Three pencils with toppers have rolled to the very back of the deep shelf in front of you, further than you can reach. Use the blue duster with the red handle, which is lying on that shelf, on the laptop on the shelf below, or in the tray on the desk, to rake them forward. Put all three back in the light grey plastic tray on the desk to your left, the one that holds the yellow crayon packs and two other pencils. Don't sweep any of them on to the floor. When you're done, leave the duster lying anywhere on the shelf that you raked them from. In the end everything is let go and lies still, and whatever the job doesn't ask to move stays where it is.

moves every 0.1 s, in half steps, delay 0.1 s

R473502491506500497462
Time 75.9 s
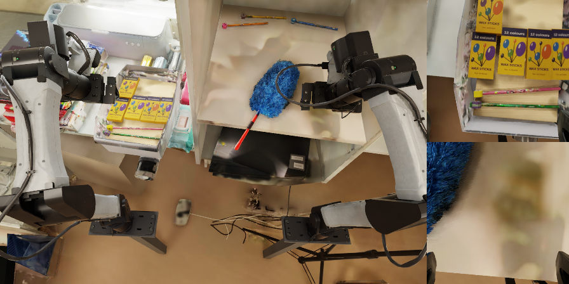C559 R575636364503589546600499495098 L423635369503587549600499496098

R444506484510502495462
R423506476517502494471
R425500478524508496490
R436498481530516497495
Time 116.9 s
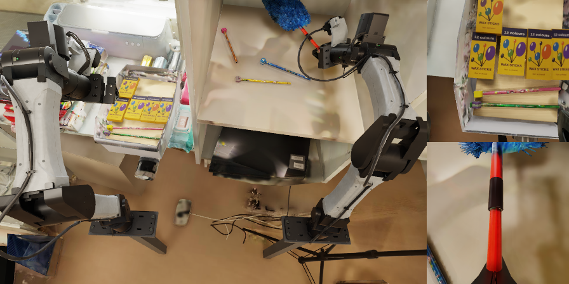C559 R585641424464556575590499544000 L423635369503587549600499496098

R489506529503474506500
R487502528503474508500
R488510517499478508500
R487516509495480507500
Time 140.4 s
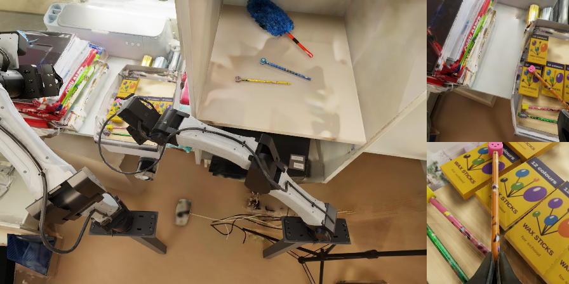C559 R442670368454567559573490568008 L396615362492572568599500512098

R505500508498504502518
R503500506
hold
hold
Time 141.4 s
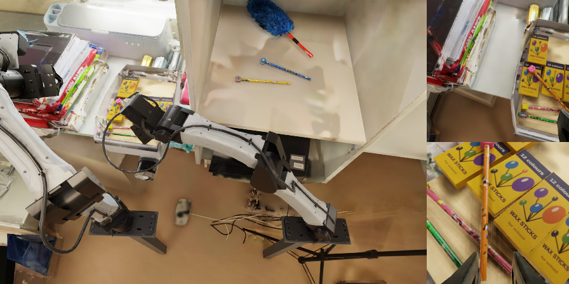C559 R448665366457569558573489568028 L396615362492572568599500512098

R553448434509482485500
R558468440508480483500
R567478447510480481500
R562476457509482485500
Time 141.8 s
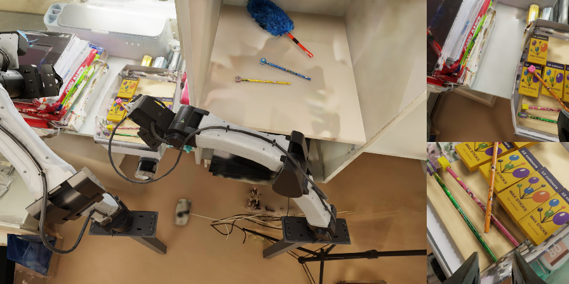C559 R457659357457571555565482574028 L396615362492572568599500512098

R560454462509480493500
R567446463508476495500
R561456468506478495500
R566456475506478497500
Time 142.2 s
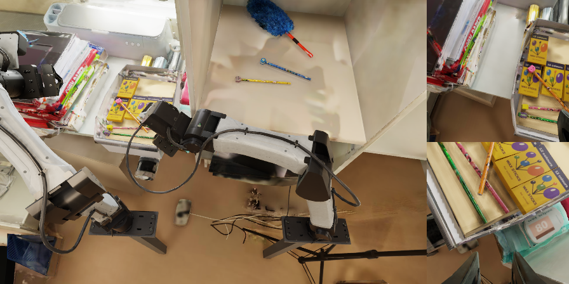C559 R468657351458574553556476579028 L396615362492572568599500512098

R573462482504478496500
R567474485502482496500
R572468497502482498500
R578468498502480496500
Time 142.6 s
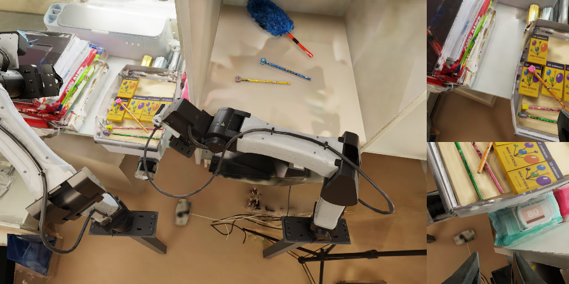C559 R477653349455575549548474584028 L396615362492572568599500512098

R568474497500482496500
R573472503500482498500
R577476504498482498500
R570486501498484496500
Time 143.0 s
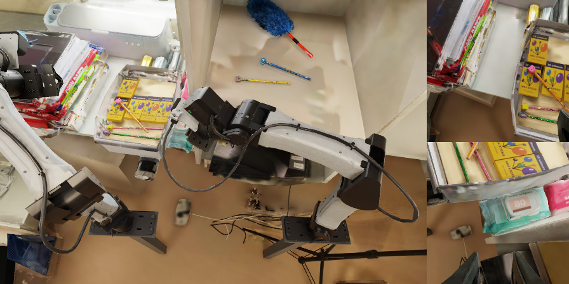C559 R486650351453575547543473586028 L396615362492572568599500512098

R571480507498486498500
R573480508496486498500
R563488504494486499500
R569486511494488499500
